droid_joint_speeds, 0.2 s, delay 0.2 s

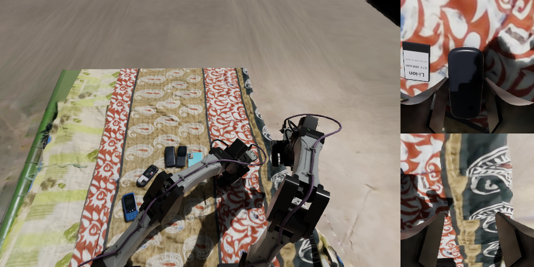R joints -28 107 94 -60 -7 -22, 346 -408 143, 31 -3 -95, -9 -100 0, 70. L joints -50 148 130 -44 5 10, 371 -219 21, 25 -42 -88, -87 -49 -1, 47. Camera -59 -61 881, 62 -2 -79, -2 -100 1

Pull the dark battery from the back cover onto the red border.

[-0.02, 0.02, 0.01, 0.00, 0.00, -0.02, 0.20, -0.01, 0.04, 0.08, -0.05, -0.02, -0.05, 0.22]
